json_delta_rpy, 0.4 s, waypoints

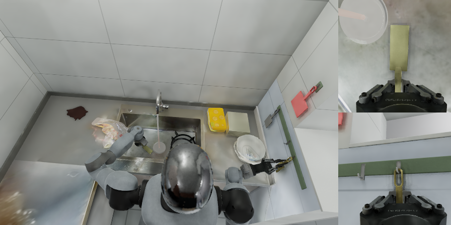R 273 -591 441, 22 -91 34, -97 -23 0, 14. L 502 299 13, 19 -1 -98, -80 58 -16, 14. Camera -149 42 1443, 57 3 -82, 8 -100 2

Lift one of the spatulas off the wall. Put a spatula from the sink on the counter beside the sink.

{"right": {"position": {"x": 1.9, "y": -0.3, "z": 2.1}, "rotation": {"roll": 0.1, "pitch": -0.1, "yaw": 0.2}, "grip": 0.00}, "left": {"position": {"x": -1.5, "y": 0.0, "z": 0.7}, "rotation": {"roll": 0.0, "pitch": -0.1, "yaw": 0.3}, "grip": 0.00}}
